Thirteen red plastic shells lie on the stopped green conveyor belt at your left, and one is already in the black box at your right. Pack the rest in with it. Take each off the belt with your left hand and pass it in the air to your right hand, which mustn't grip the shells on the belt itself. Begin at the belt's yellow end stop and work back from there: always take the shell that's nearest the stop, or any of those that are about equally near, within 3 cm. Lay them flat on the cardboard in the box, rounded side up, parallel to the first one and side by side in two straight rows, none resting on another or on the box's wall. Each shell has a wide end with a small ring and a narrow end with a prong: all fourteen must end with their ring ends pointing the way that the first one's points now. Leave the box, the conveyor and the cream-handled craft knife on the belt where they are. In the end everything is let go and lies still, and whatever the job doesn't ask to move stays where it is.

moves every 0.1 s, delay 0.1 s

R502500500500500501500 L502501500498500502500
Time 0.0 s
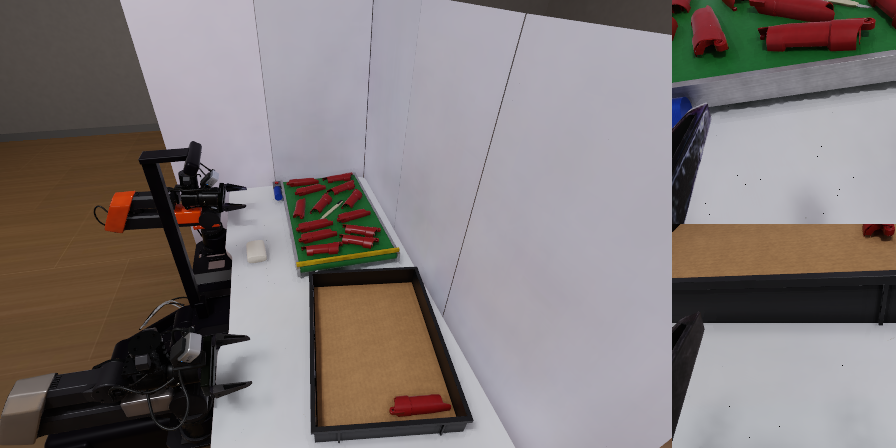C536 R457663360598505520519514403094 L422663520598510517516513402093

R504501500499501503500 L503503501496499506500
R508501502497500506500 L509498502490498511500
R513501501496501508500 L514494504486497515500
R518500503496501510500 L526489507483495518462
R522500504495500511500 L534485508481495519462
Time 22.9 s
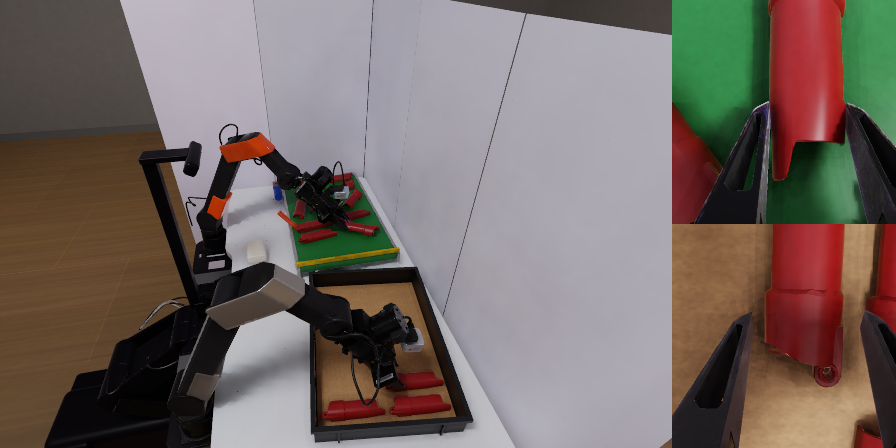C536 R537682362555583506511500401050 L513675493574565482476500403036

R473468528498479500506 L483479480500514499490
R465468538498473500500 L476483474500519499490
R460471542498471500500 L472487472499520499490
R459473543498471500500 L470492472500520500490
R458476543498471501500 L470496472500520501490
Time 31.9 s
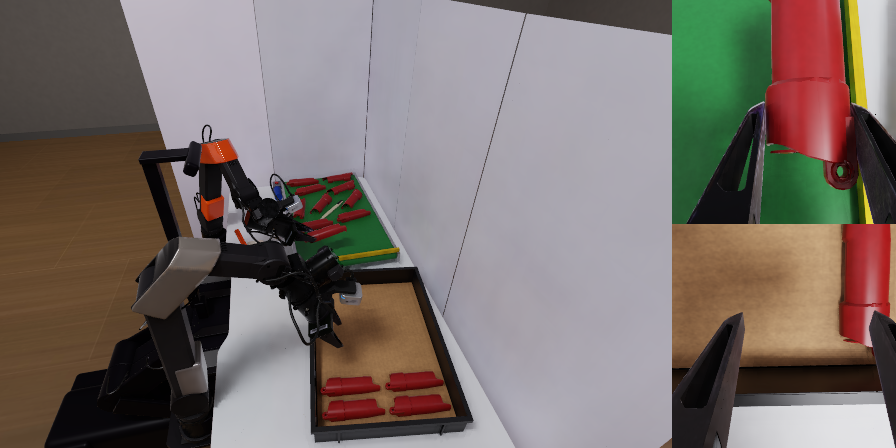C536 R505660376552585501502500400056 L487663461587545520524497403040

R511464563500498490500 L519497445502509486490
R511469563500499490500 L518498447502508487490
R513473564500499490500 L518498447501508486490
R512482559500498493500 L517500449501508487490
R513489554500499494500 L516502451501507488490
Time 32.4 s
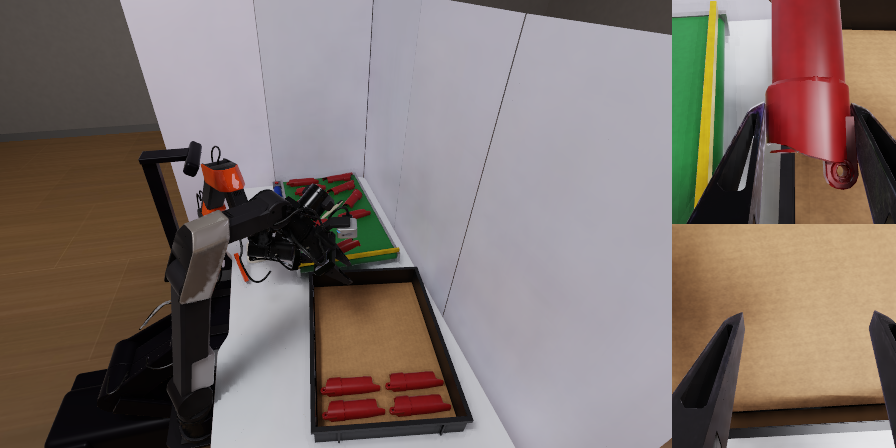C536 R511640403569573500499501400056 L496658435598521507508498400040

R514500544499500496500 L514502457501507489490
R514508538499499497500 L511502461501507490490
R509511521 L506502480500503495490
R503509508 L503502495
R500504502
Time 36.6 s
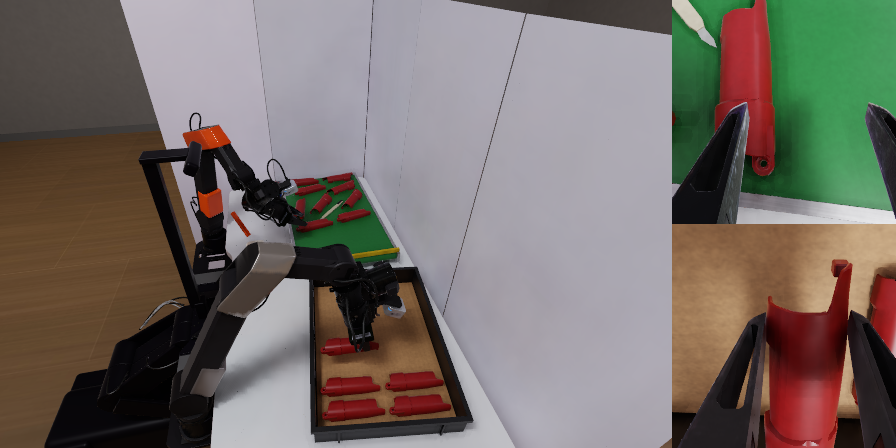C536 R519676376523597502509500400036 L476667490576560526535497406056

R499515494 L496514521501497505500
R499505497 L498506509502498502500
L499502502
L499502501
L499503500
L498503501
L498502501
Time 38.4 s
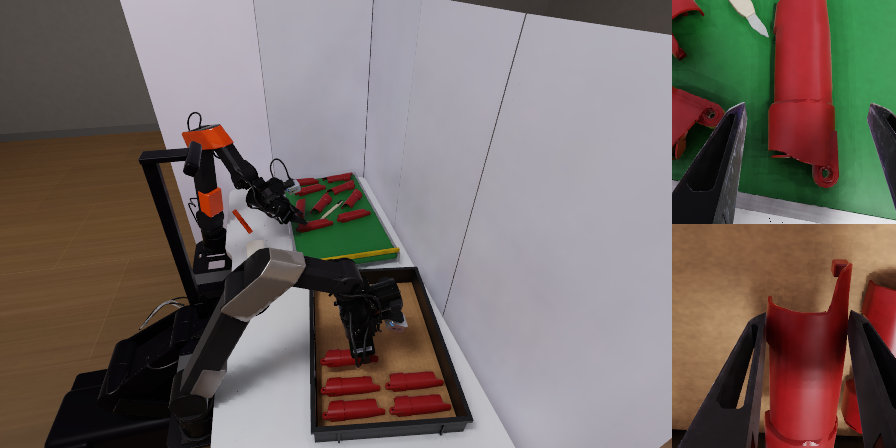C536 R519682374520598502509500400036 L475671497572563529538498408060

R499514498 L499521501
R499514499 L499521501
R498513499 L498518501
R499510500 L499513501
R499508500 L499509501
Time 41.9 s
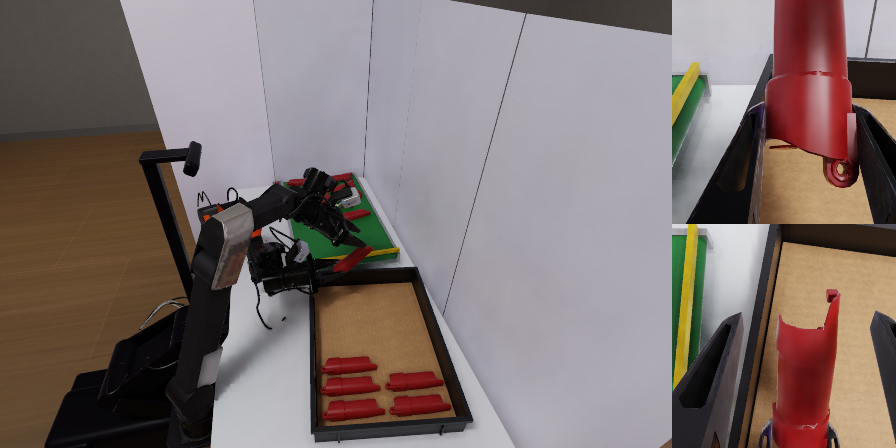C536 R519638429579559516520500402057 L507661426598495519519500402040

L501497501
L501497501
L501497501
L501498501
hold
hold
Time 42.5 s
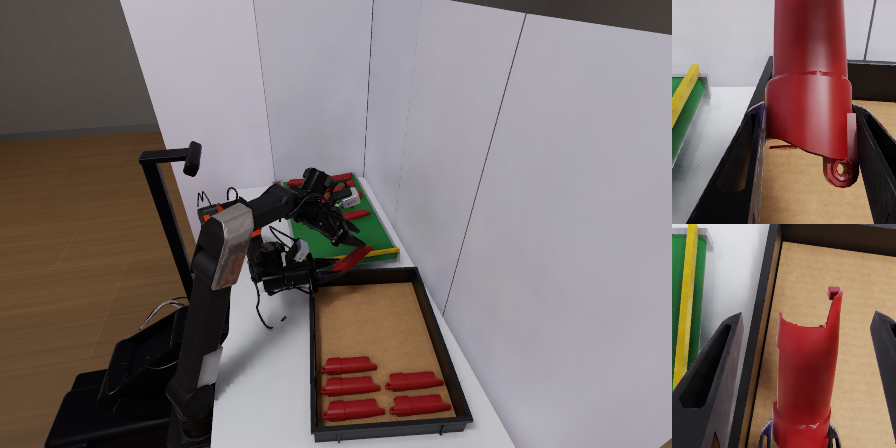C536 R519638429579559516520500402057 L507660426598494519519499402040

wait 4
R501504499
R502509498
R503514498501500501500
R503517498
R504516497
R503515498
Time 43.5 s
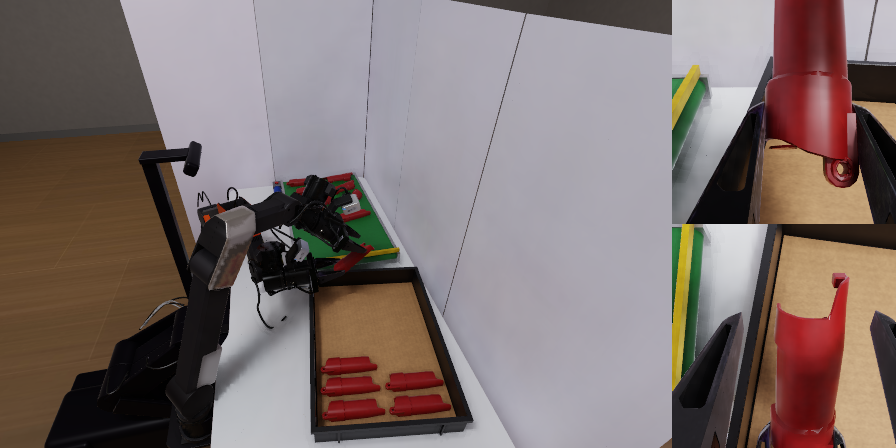C536 R519643429579559517520501402057 L507660426598494519519499402040

R503510498
R502506498
R502503498500501500460
R501501499500501500460
R501500499500500500460
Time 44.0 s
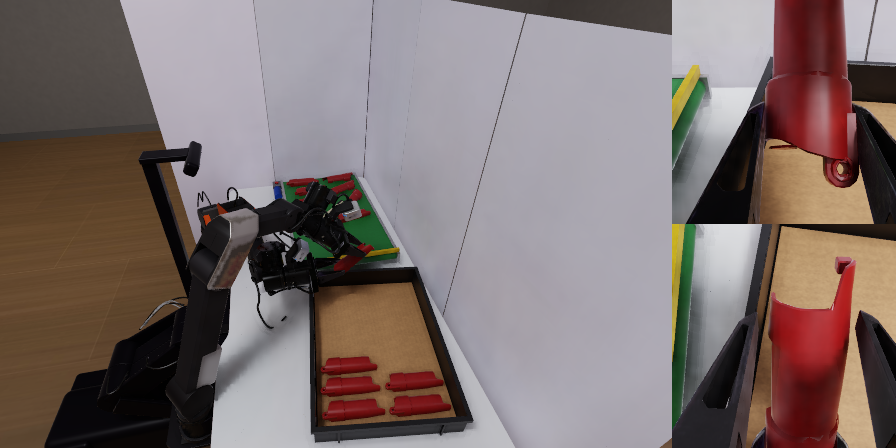C536 R520647429579559516519500402040 L507660426598494519519499402040

R501500500500500500465
R501500500500500500465 L499500499501500501520
R501500500500500500465 L499500499501500501520
R502501500 L495500499500499500516
R503501500 L491500498
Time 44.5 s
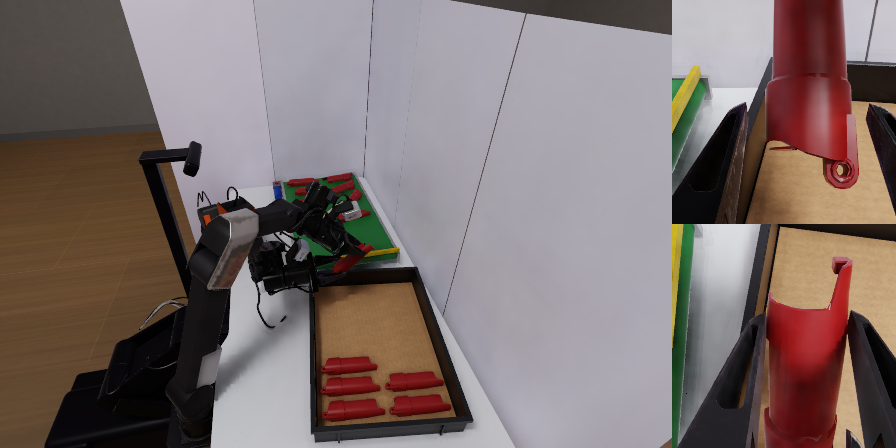C536 R520647429579559516519500402036 L507660426598494519519499402057

R505501500 L481501495
R506501500 L472502492
R510505494500501504490 L481502507499501504500
R513508489499501507490 L494503525498499508500
R511514476498503511490 L504500547499496511500
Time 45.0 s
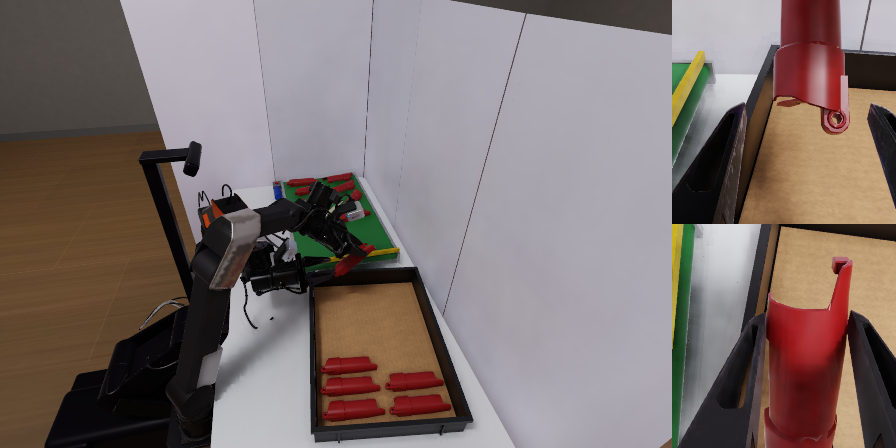C536 R522648428578561516520501402036 L499660427598497519519497402059

R507519469498503515490 L507500557498495513500
R504520463497504517490 L507501562498495514500
R503520462498504516490 L506501563498495514500
R500521462498504516490 L506503565497494514500
R499523461497504517490 L506504567497494515500
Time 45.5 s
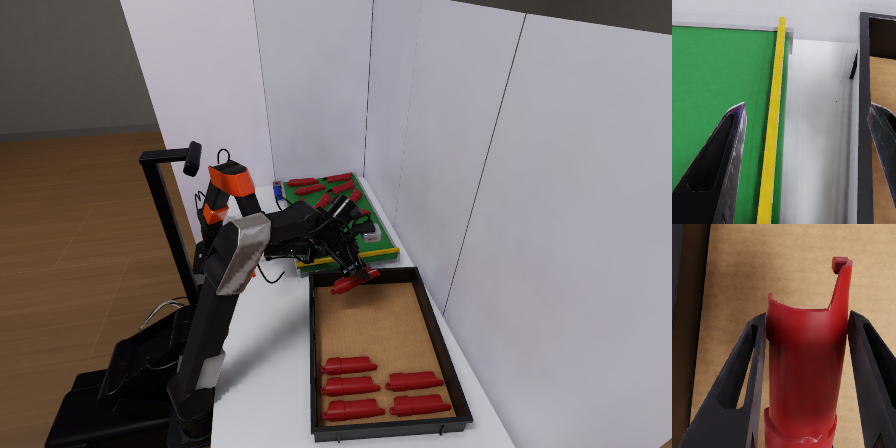C536 R522657414559580511516502401036 L503661454595521525527495404059

R498523462497504517490 L506504570497494516500
R498525463497504516490 L506504572497493515500
R497527464497504516490 L506505572496493515500
R496529464497504516490 L506507572496493516500
R497531467498503514490 L506507568496493514500
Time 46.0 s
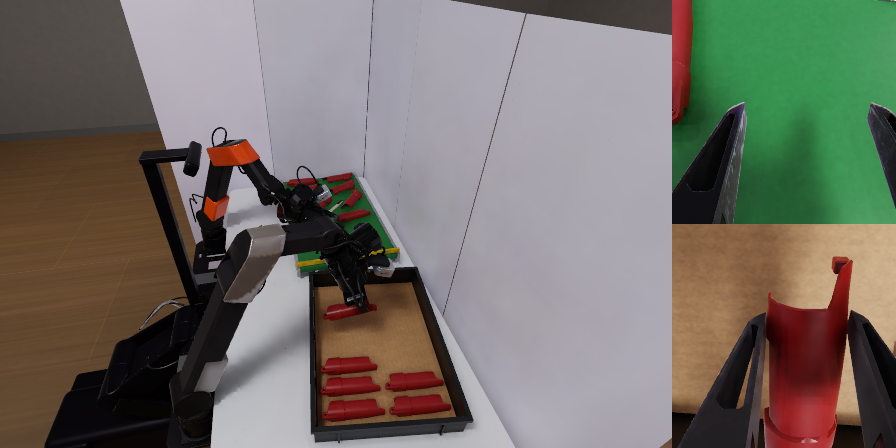C536 R519668397535594505512501401036 L506665486583548530535498406059

R497531471498503513490 L506508564496493512500
R497530479499502510490 L505515551497494510500
R498528486499502506490 L504519540499496509500
R499516493499501503490 L501514520500498506500
R499505497 L499507506
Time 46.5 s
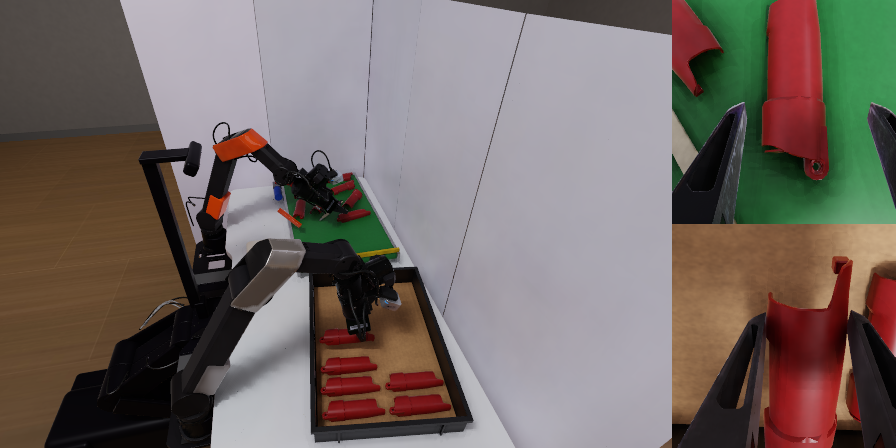C536 R517681387520598502509500400036 L509670511571563533543499410059

R501500499
R502499500
hold
hold
hold
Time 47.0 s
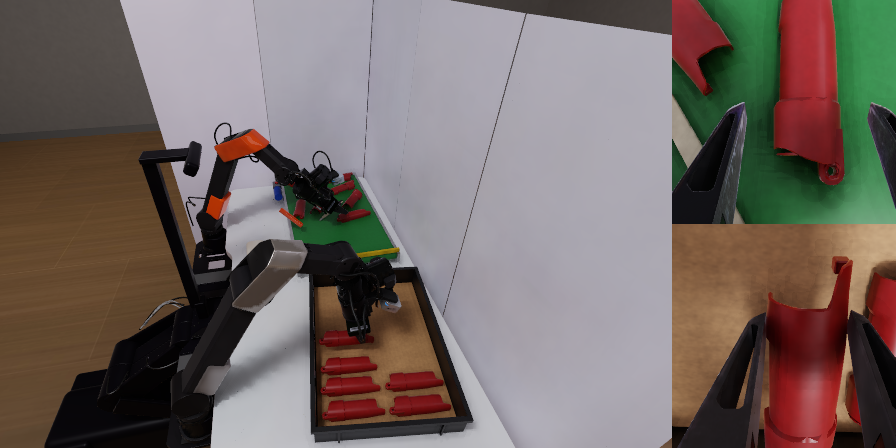C536 R517681387519598501509500400036 L509671512569564533543500410059

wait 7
R500504499 L501504500
R499508498 L501509499
R499512498 L501516499
R498513499500501500490 L499522500
R499513500 L499522500
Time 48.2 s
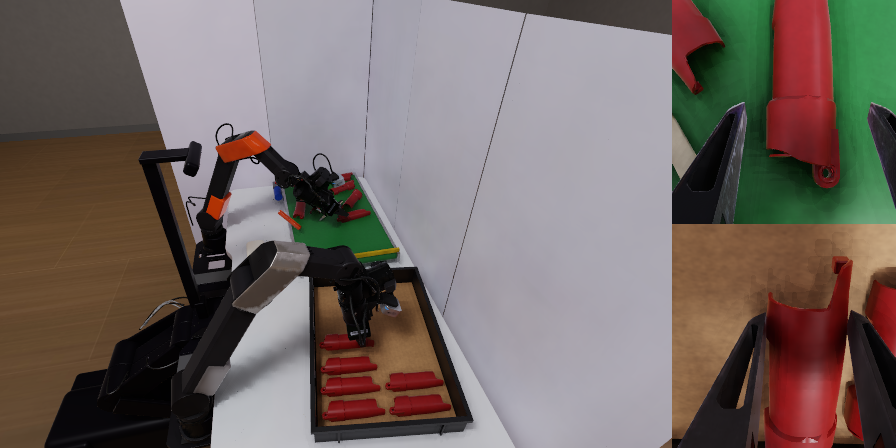C536 R517685386519598501509500400036 L510674511570563533543499410059

R499512500 L499519501
R499508500 L499514500
R499505500 L499510501
R499503500500500500514 L499506501500500500460
R500502500500500500509 L499503501500500499460
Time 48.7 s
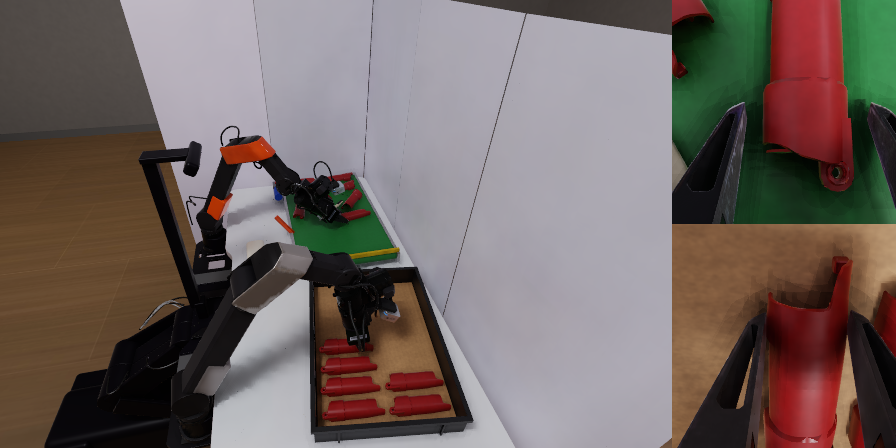C536 R517689386519598501509500400036 L510680511570564533543500410051

R500501500500501500506 L499503501500500500460
L499502501500500501462
R500496500 L499498501500500501462
R500492500 L499493501500500501462
R500483500 L499485501
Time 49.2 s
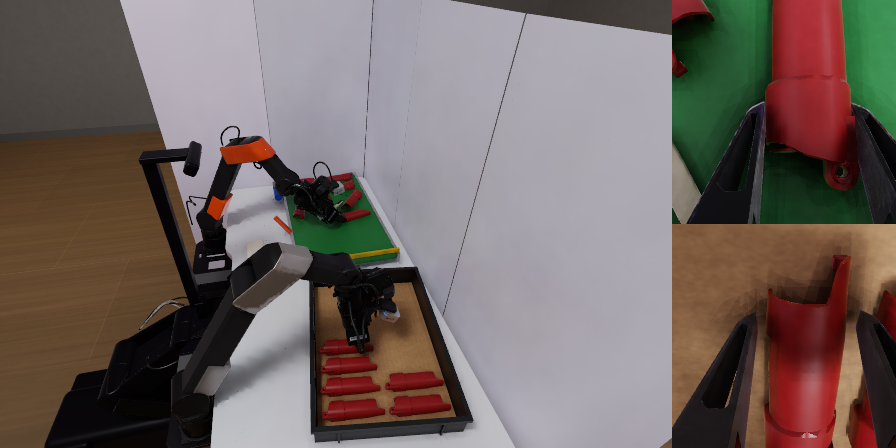C536 R517688386519598501509500400044 L510680511570564533543500410040

R501477501 L500477501
R501474503501500498513 L501471487500501495490
R501472506501501496513 L500469473501503492490
R499467512501501492508 L497476451502507490490
R498461518501501489500 L496479438502509488490
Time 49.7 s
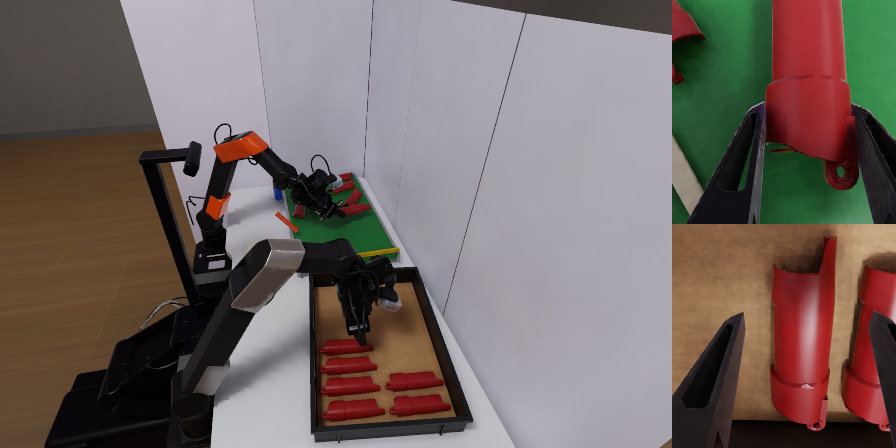C536 R517678387521598501507500400056 L509670504573560532541499409040

R495458523501500487500 L493486430502511488490
R495458525501500486500 L492491430503511488490
R494460526501500486500 L493494430503510488490
R494461527502501485500 L493498429503510489490
R494463529502501485500 L493499429503511489490
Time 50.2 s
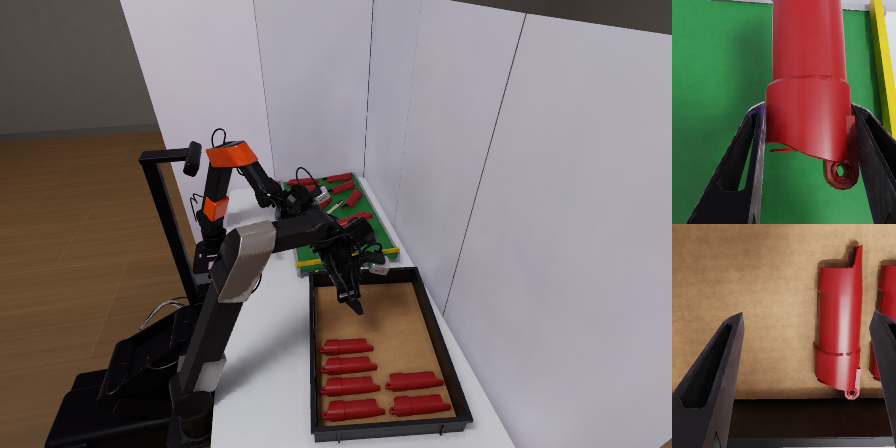C536 R516660396541591500503499400057 L507662472589540522526495403040

R493464530501500485500 L493498430503511488490
R494466531501500485500 L494497430503510487490
R494467532502500485500 L494498430503509488490
R496472532502499486500 L494499433502509489490
R498477532501500487500 L494499437501509489490
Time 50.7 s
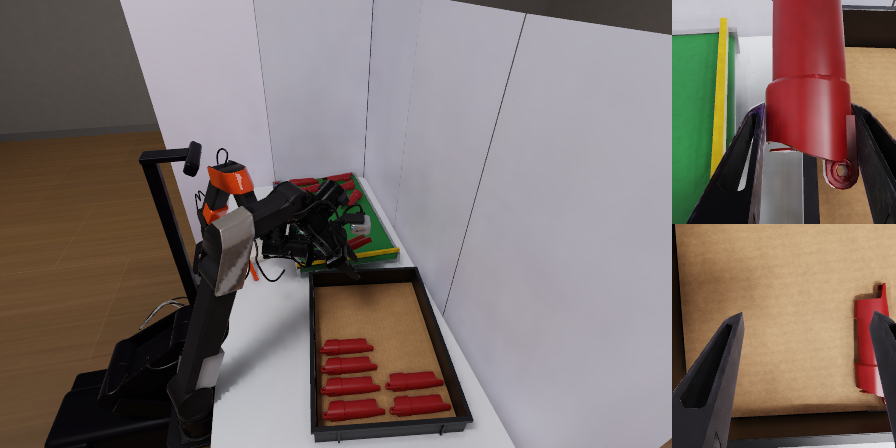C536 R515643409563577500500500400057 L503659438598519508508498400040

R502490529501500490500 L495499449501507490490
R505502527501499493500 L495500457501505492490
R503505515 L498501477500502496490
R499504506 L500500493
R499501501 L502499502
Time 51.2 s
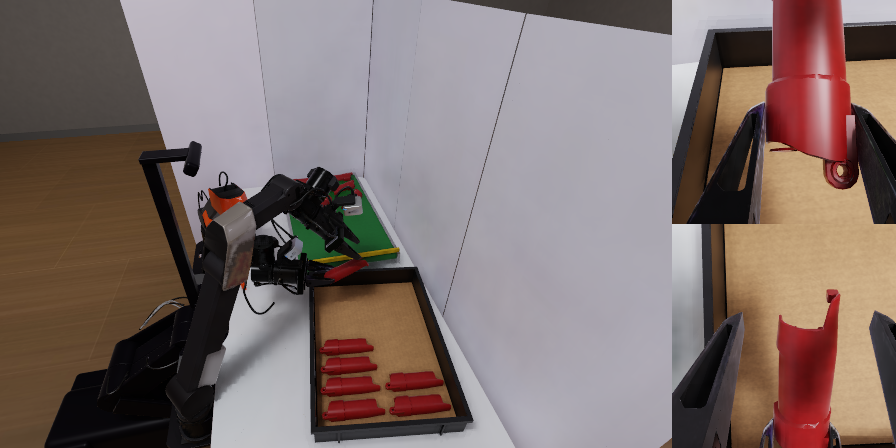C536 R516639418573568500500501400057 L501660418600507498498500400040

L502497503
R499499501 L502497503
R499498501 L502497503
R499498501 L502497503
R499499501 L502497503
L502498502
L501499501
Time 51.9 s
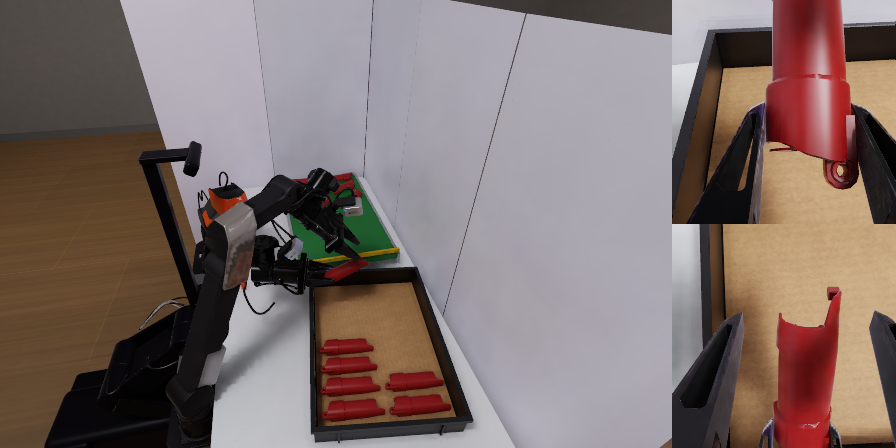C536 R516640418573569500499500400057 L501660418600507498498500400040

R499498501
R499498501
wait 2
R500504500
R500508498
R499514497499499501500
R500515497
R500514497
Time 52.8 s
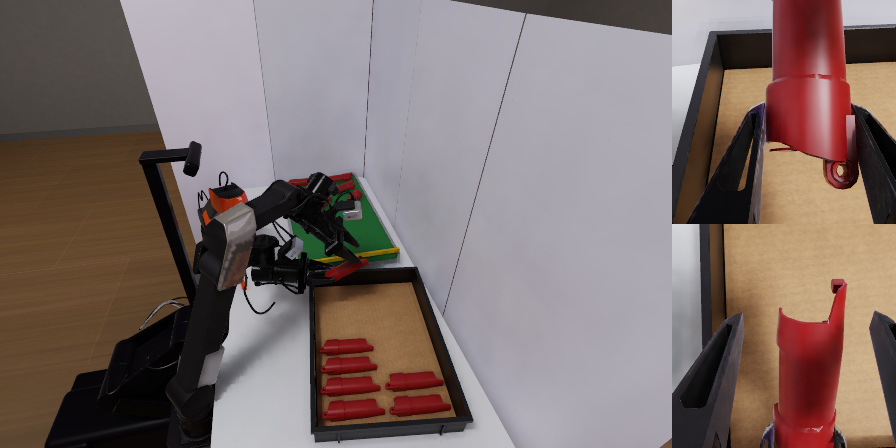C536 R516643419573568500500501400057 L501659418600507499499499400040

R500514497
R500510497
R500506497
R501502498500500500460
R501501498500500500460
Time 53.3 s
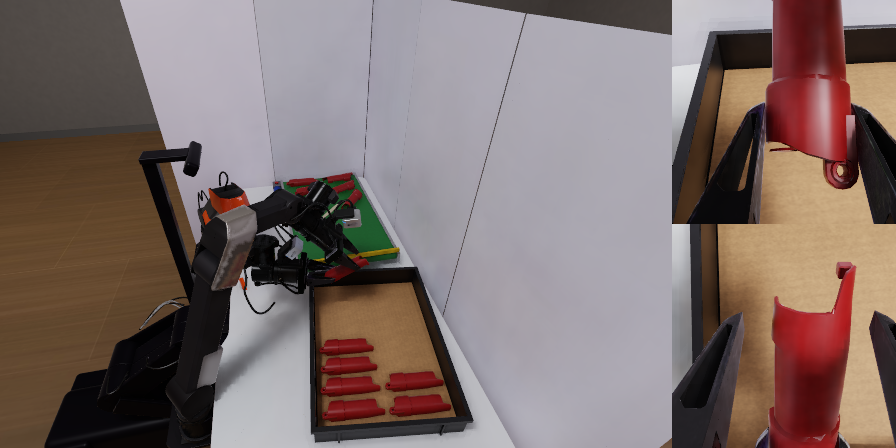C536 R516648419573568500500501400050 L501659418600507499499499400040

R501501498499500500460
R500501498499500500465
R500501499500500500465 L500500500500501500520
R500501499500500501465 L499500500500501500520
R501501499 L495499500500500500516
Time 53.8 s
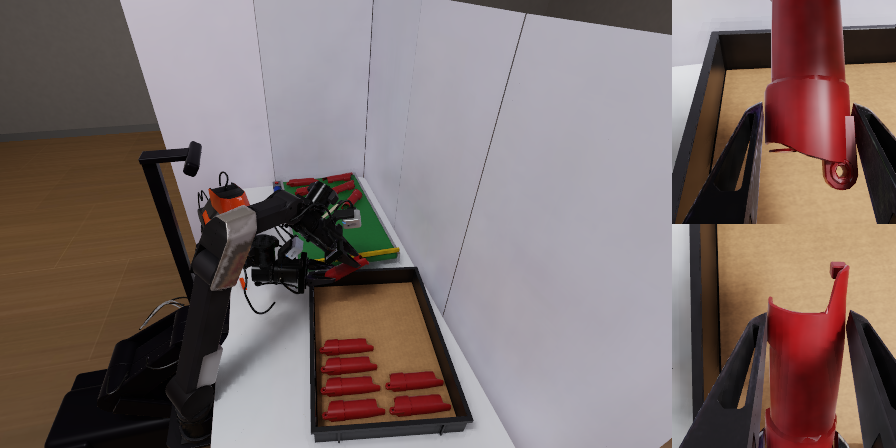C536 R516648418573568500500501400035 L501659418600506499499499400050

R502501499 L491499501
R504502499 L481498500
R506503499 L472497499
R509504498 L470497508498498503500
R510505497499500502490 L472498519495495506500
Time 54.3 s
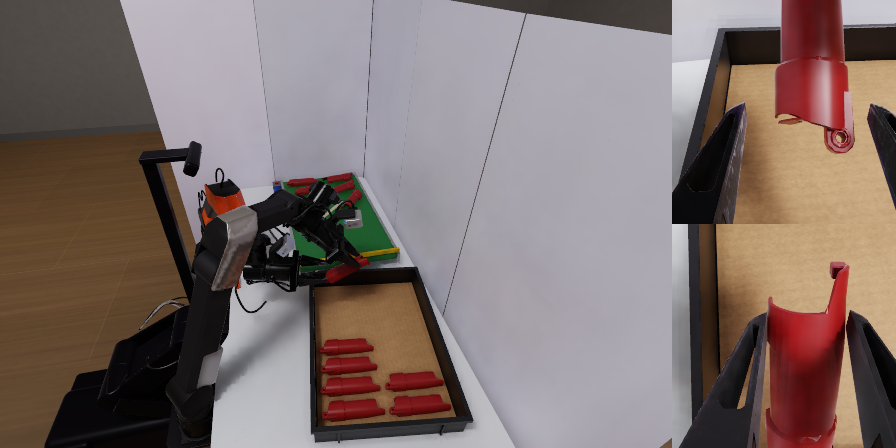C536 R517648418573568500500501400035 L495658420600507501501498400058

R510508494499499506490 L477498530493491508500
R509511491499499508490 L481499537492489510500
R507513488499500509490 L485500536493490510500
R505514488499500509490 L488499535494490509500
R504514488499499509490 L490500533495490508500
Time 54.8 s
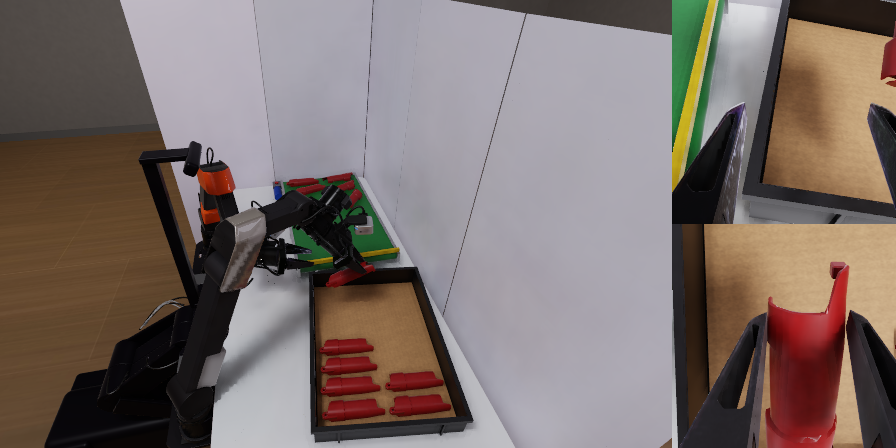C536 R520652415565576501501501400035 L485659435596523514519483403058

R503514488499499509490 L492499532495490508500
R502515488499500509490 L493498533494490508500
R501515488499500509490 L493498534493490508500
R500515489499499509490 L493499539492489509500
R500515489499499509490 L492500543491487510500
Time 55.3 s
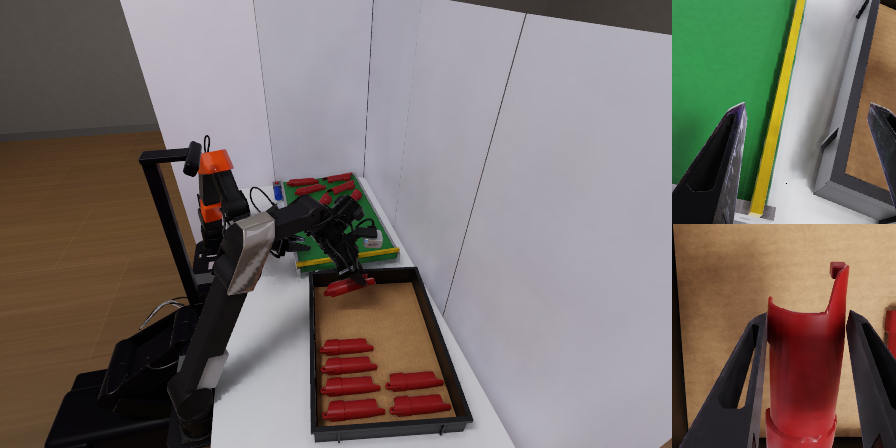C536 R520658411553585502504500400035 L481660451588539528539475411058

R500515488499499509490 L491500551489484512500
R500516488499499509490 L490501556488483514500
R500517488499500509490 L491501561487481515500
R499517489499500509490 L491501563486480515500
R499518489499499509490 L491502564486480514500
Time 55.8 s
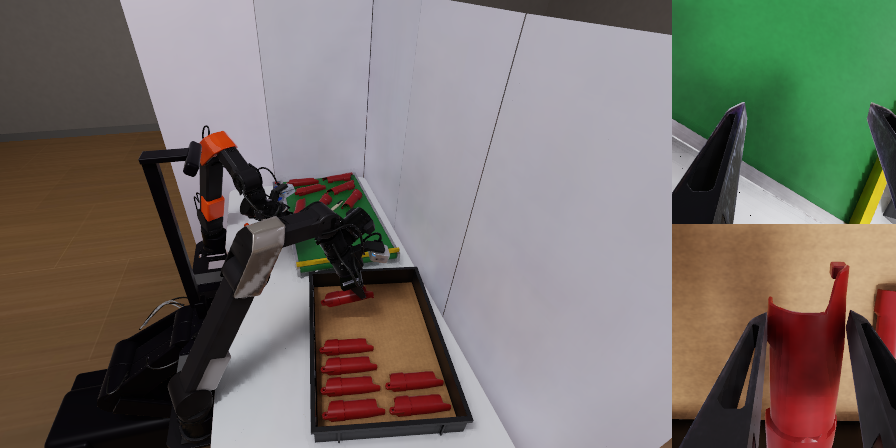C536 R519664406540592502506500400035 L476662477565566537568471433058

R499518489499499509490 L490502564486479514500
R499519489499500509490 L490503564486479514500
R498520489499500509490 L491504564486479514500
R498521490499499508490 L491505564486479514500
R498521491499499508490 L491506564486479514500
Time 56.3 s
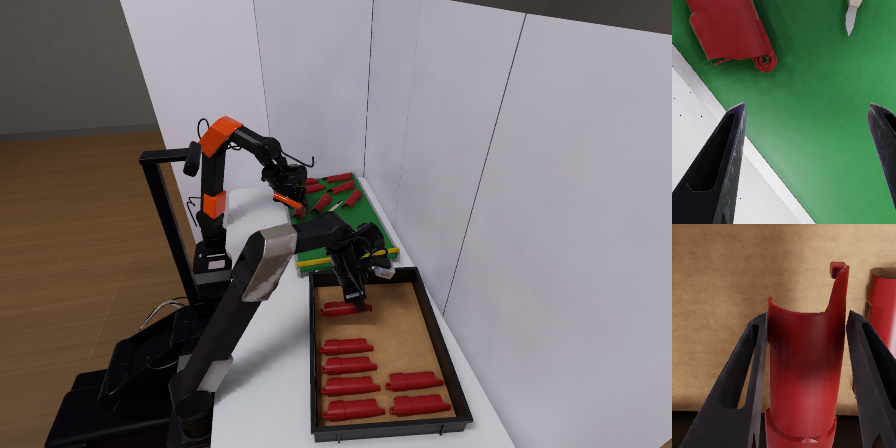C536 R518672402527596502508500400035 L471665506532589533592479467058

R498521492500500506490 L492508560487480514500
R499520494500500505490 L493512556488481514500
R499516495499500503490 L495516544491485512500
R501513496500500502490 L496519535493488509500
R500508497 L497512518496494505500
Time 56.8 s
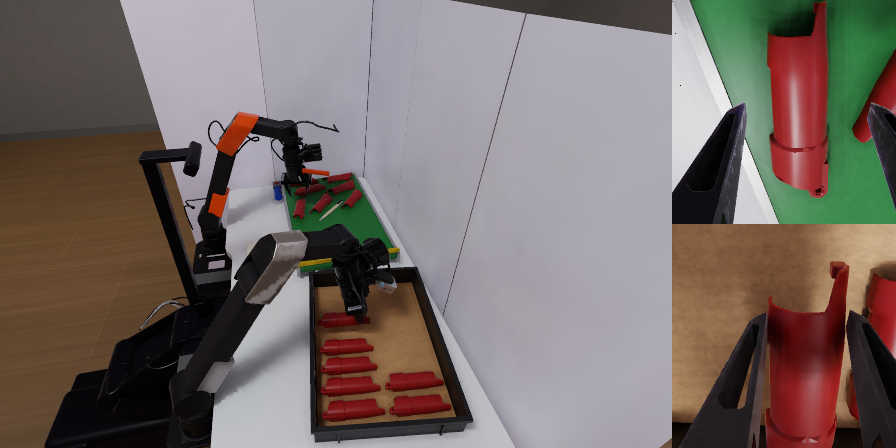C536 R517680400520598502508500400035 L469670531504598518600496498058

R500503498 L497504507499497502500
L498499500
L499498499
L499499499
L499500498
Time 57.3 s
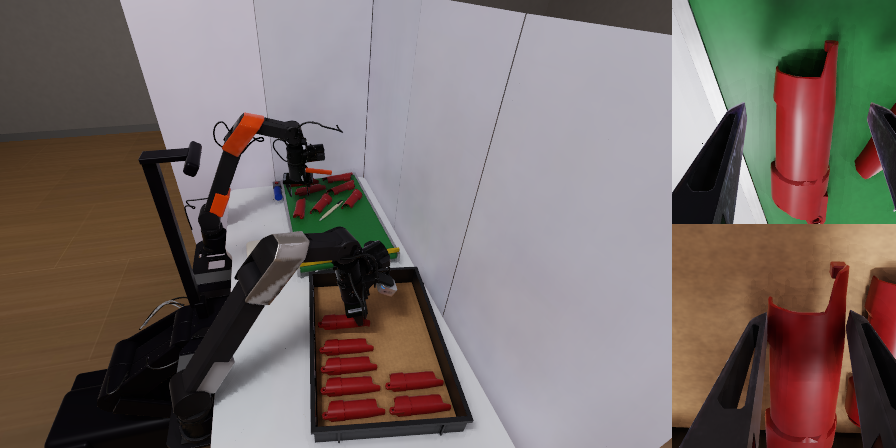C536 R517681400519598502508500400035 L468672535501599516600499502058

L498500498
L498500499
L498500499
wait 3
R500503499499501499490 L499505497500501501492
R501507498 L499509496500501501492
R500510499 L500515496
R500512499 L500518497
R500512499 L499517498
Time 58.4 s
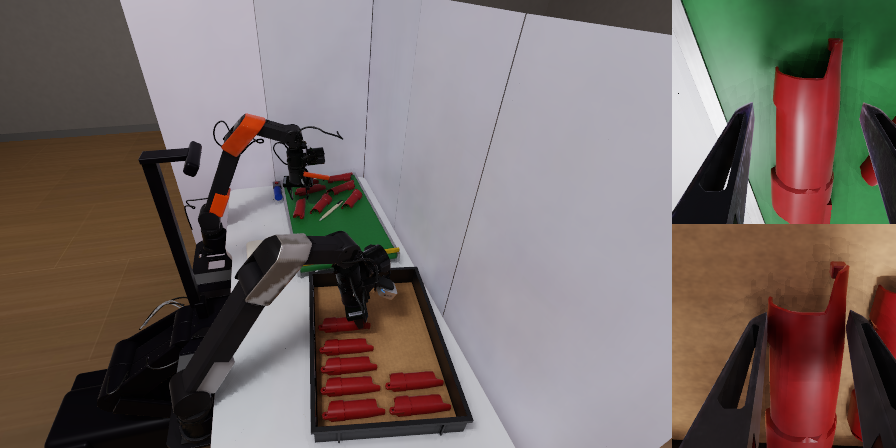C536 R517684400519598502508501400035 L468675534501599516600499501051

R499511499 L498515498
R500507499 L499511499
R499505499 L499508499
R500502499500501500514 L500504500500501500460
R500500499500501500509 L499502499500501501460
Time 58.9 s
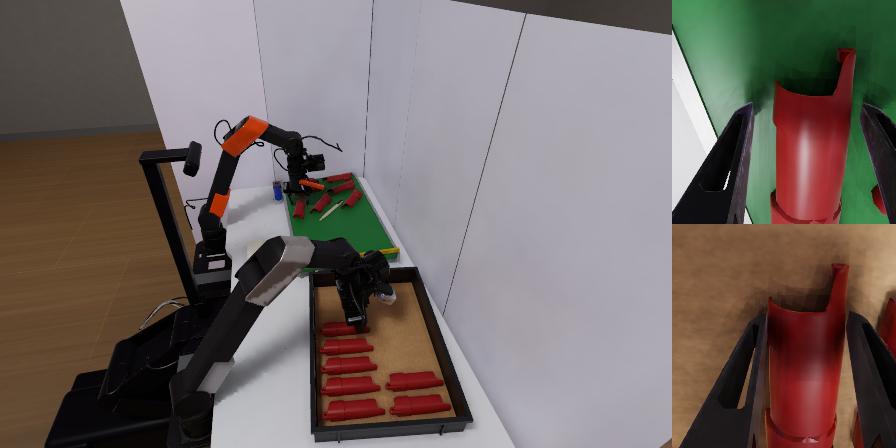C536 R517689399519598502508501400036 L468681534501599516600499501044

R500500499499501500506 L500502499500501500465
L500502500500500500465
R500496500 L500497500500500501465
R500491500 L500493499
R501483501 L501484500
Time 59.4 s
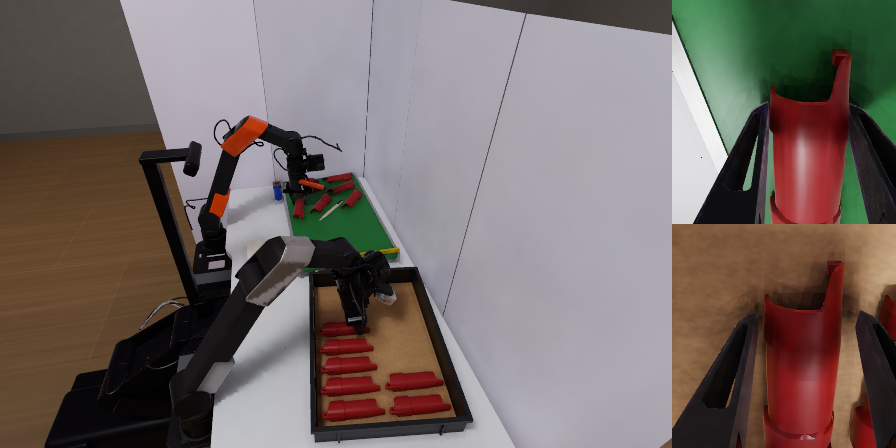C536 R517688399518598502508500400044 L468680534501599516600499501036

R501477501 L501478500
R494474510502499494514 L505476494502504498490
R487474519503498490514 L508477488503508497490
R472474533504495484508 L512481476505515496490
R465474544506494479500 L515482469508519494490
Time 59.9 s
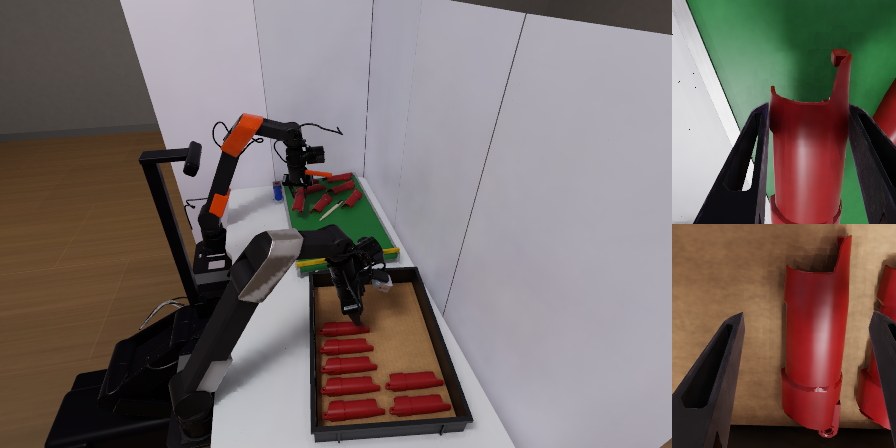C536 R515679403527596503508501400056 L469671530503598518600498493036

R456477549506492478500 L516486463508521494490
R455478551506491477500 L516488462507521494490
R453481552507490477500 L516491463508521494490
R452484553507490476500 L516492463508521494490
R452488553506491477500 L516493462507522494490
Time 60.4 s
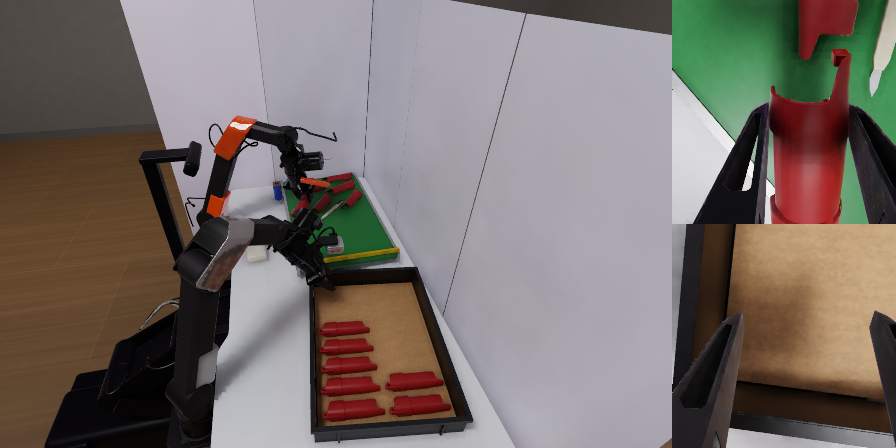C536 R498670426562577515518504402057 L476665514520594528591493459036

R452491554506491478500 L516493462508522494490
R454494554506490478500 L516495462508521494490
R454498554505490479500 L516496461507521495490
R458502550503492480500 L516497462508521495490
R462504547503493482500 L516498462508520494490
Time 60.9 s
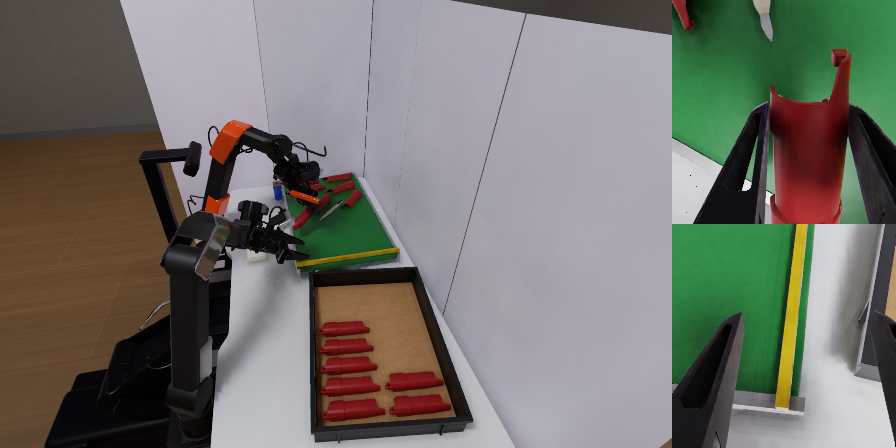C536 R479663451585543530531505405057 L484661496540587530569493427036

R470507539502494485500 L515498463507519495490
R476508533502495488500 L513499466507518496490
R486509525501496491500 L511501472506515496490
R492510521500497493500 L509502476505512497490
R497508510500499497500 L504502487503506499490
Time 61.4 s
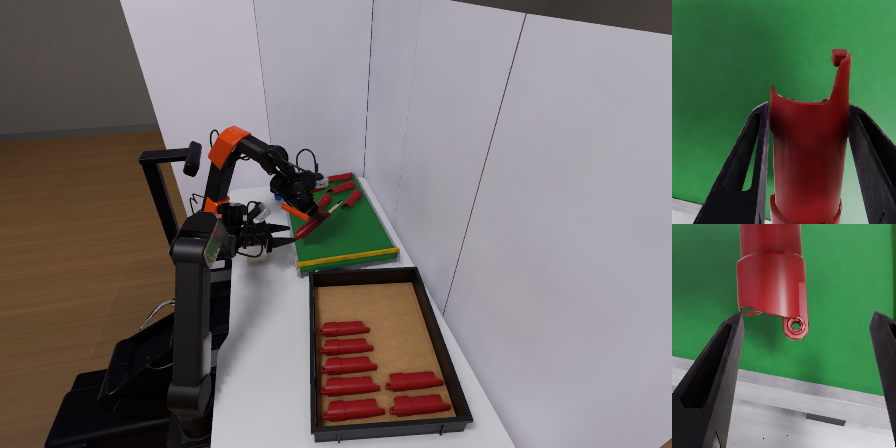C536 R469663467590520539540501408057 L491660481556579525543498410036

R498506503 L502502495
R498502501
R498500500
R498499500
R498499500
R498499500
R498499501
R498499501
R498499500
R498499500
R498499500
R498499500
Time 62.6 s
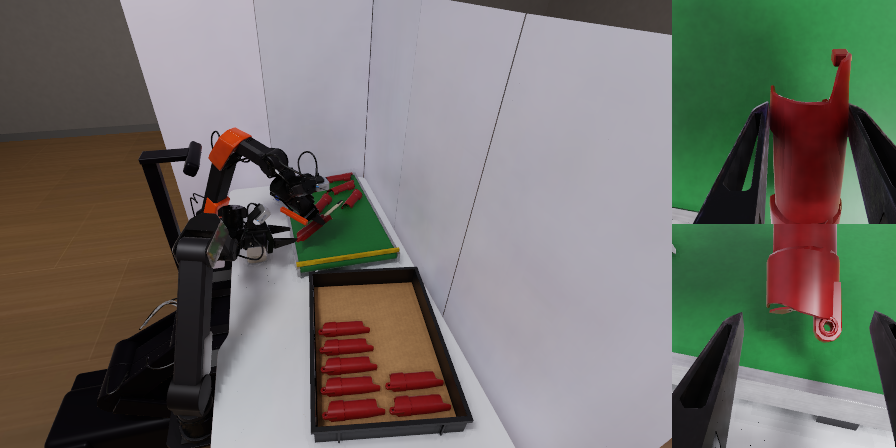C536 R469665469590519540540500408057 L491660479557579524540500408036

R498499500
R498499500
R503500502
R507501504501499499500
R513503506
R518506506
R518507506
R516506506
R511504504
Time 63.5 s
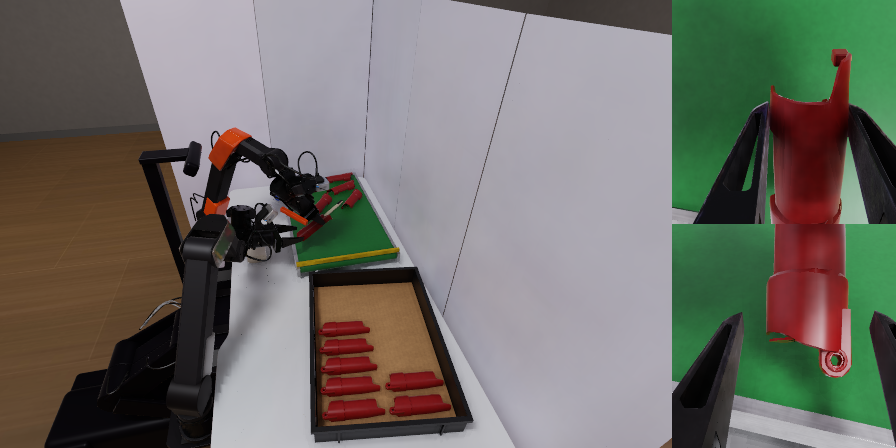C536 R475666472590518541541500409057 L491660479557579524540500408036

R508503502
R504502501500500500460
R502501501501500500460
R501500501500500500460
R501500500500500500461
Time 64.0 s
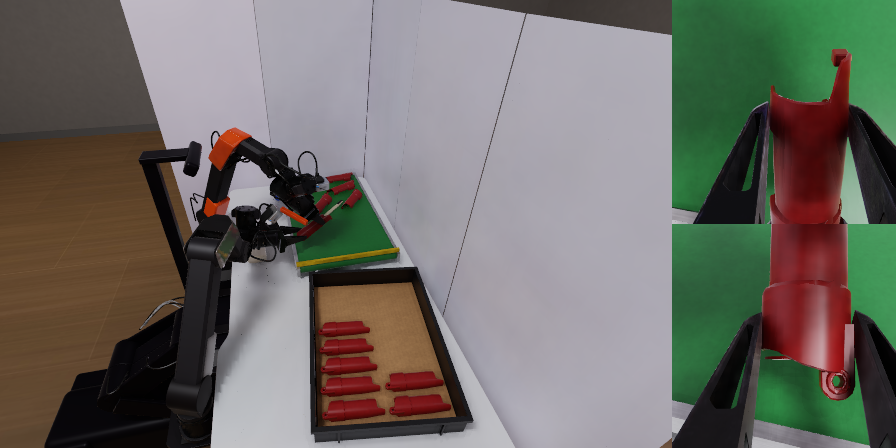C536 R477667473590518540541501409040 L491660479557579525540500408036

R501500500500500500461 L499499500499500500524
R501500500500500500461 L499499500499500500524
R501502500 L500496501500500500519
R501504500 L501494501
R500508500 L501486501
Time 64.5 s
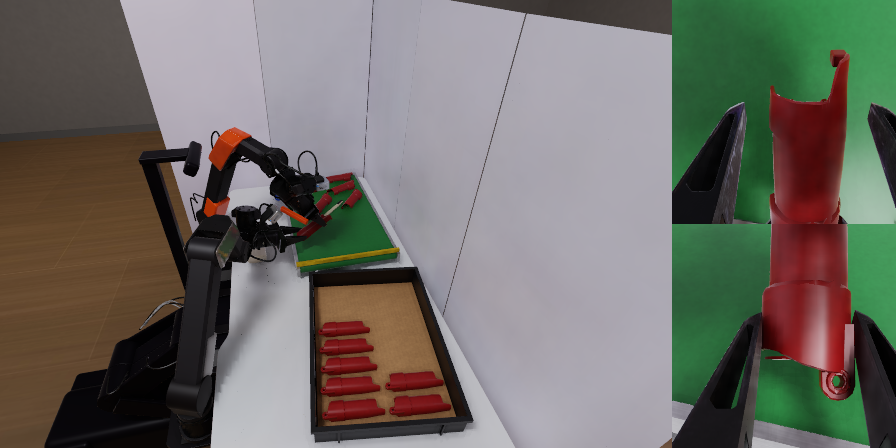C536 R477667473590518540541501409040 L491659479557578525540500408059

R500511500 L502480501
R507506486499501502490 L500480503500499499500
R515499473499502504490 L497484507500497499500
R528491455499505506490 L494490517501493499500
R534486445500506507490 L494492526502489497500
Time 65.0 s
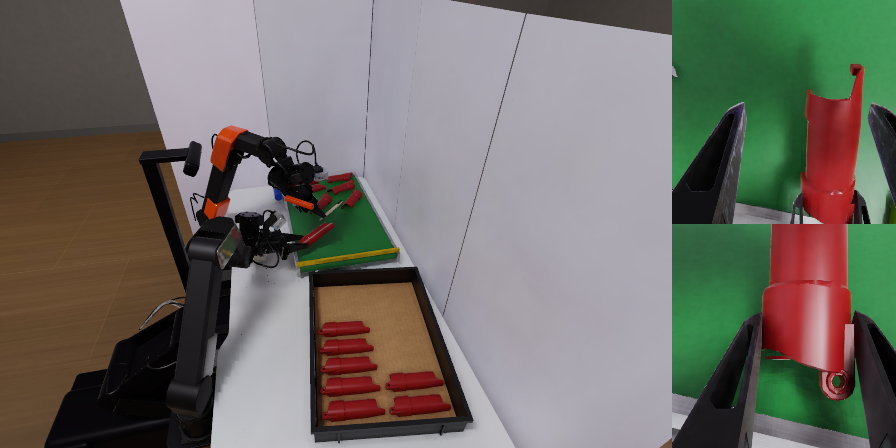C536 R480672467589523539540499409040 L491652480557578526542500409059

R538486439500507507490 L493497531502487497483
R539487438500508507490 L492502531502487498483
R539489437500508507490 L494506531503487498491
R538491437500508507490 L495508530503487498500
R538492437500508507490 L495510530503487498500
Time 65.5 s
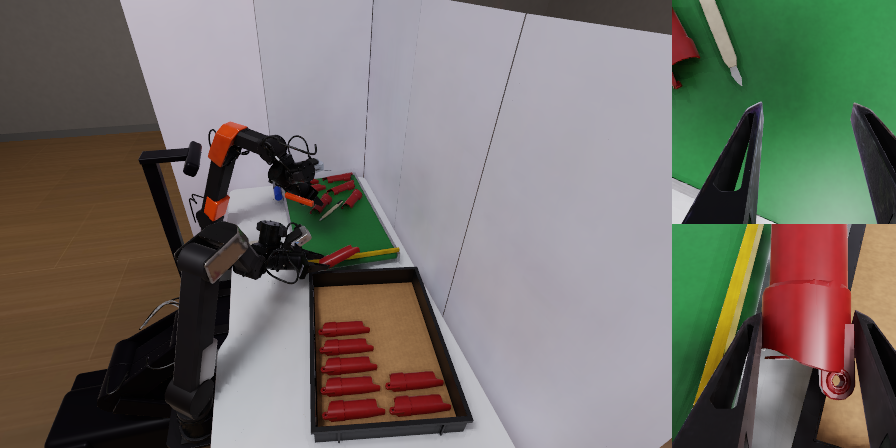C536 R497670440588537530532501405040 L488652494553574541561501420042

R538493437500508507490 L495511530503487498500
R539495436500509506490 L495512530503487498500
R539496436499509506490 L495513530503487498500
R538500436498508507490 L495515529503487498500
R538501436498508507490 L495515529502487498500
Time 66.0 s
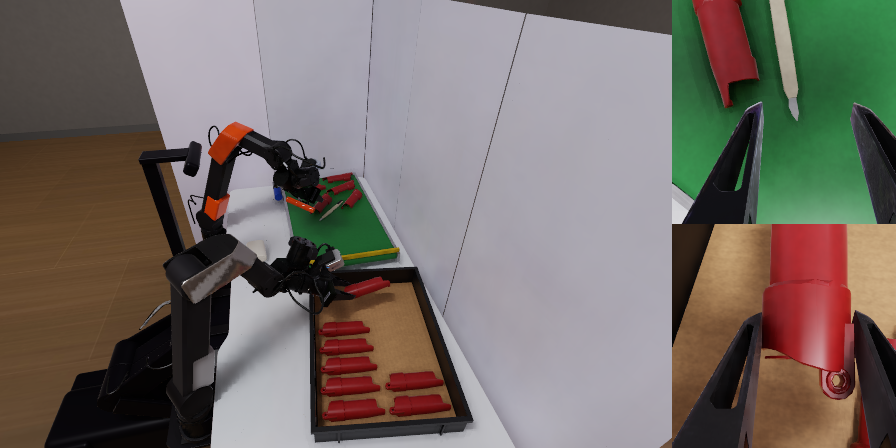C536 R513671414585549522524502403040 L487657506546570554575501434042

R539502436499509506490 L495517528502487498500
R538504436499509506490 L496518528503487498500
R535510441498508507490 L496520525503489499500
R533516445498508507490 L496522522502490500500
R525523458498506505490 L497521517502492500500
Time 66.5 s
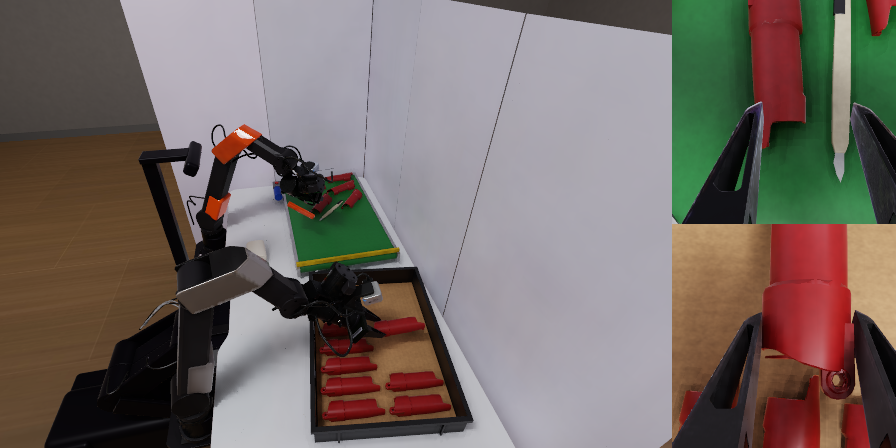C536 R529673386579559513515501401040 L486664519537566566588498452042

R517529469498505504490 L498520513502494500500
R508521485499503503490 L498512506
R502510495 L498504502500500501500
hold
hold
